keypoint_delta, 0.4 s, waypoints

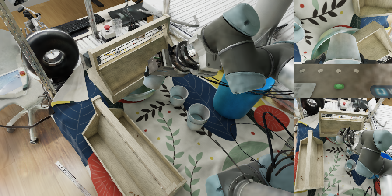R 39 501 504, -49 80 34, -86 -40 -30, 79. Camera 705, 1 79 61, 100 -1 0

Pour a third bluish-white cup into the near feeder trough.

R505469566416483424502489461
